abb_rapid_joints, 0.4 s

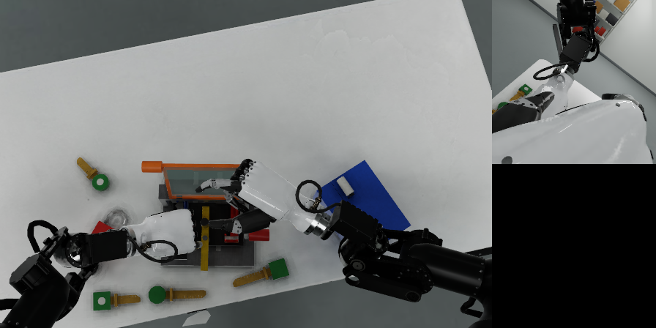R joints 33 -28 26 100 -93 -24 3, 365 33 279, -1 97 -25, 82 15 56, 55, tips -18 109 204, -17 184 218, -32 110 174, -53 115 167, -72 125 156. L joints -56 25 -1 -60 137 22 -39, 346 111 64, -15 0 -99, -5 -100 1, 35, tips 29 109 190, 33 181 200, 39 126 148, 60 131 142, 81 134 135. Camera 170 16 1276, 25 -6 -97, -24 -97 0
T_ROB_R: MoveAbsJ [32.5,-28.3,25.8,99.7,-93.2,-24.2,2.9], vmax, fine, tool0;
T_ROB_R: g_MoveTo 55.2;
T_ROB_R: Set_thumb [-17.8,108.7,203.7];
T_ROB_R: Set_index [-16.6,184.3,217.6];
T_ROB_R: Set_middle [-31.6,109.6,174.0];
T_ROB_R: Set_ring [-52.8,115.0,166.8];
T_ROB_R: Set_little [-72.0,124.9,156.4];
T_ROB_L: MoveAbsJ [-56.3,24.8,-0.7,-60.0,137.5,22.2,-38.5], vmax, fine, tool0;
T_ROB_L: g_MoveTo 34.9;
T_ROB_L: Set_thumb [29.4,109.2,189.7];
T_ROB_L: Set_index [32.5,180.6,200.2];
T_ROB_L: Set_middle [38.6,125.9,148.2];
T_ROB_L: Set_ring [60.3,130.7,141.9];
T_ROB_L: Set_little [81.5,134.4,135.2];

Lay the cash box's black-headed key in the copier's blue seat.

T_ROB_R: g_MoveTo 61.5;
T_ROB_R: Set_thumb [-17.9,109.4,203.5];
T_ROB_R: Set_index [-16.6,184.0,217.7];
T_ROB_L: MoveAbsJ [-60.0,23.3,7.6,-58.2,132.8,25.3,-36.0], vmax, fine, tool0;
T_ROB_L: g_MoveTo 0.0;
T_ROB_L: Set_thumb [29.4,109.1,189.7];
T_ROB_L: Set_index [32.5,180.4,200.2];
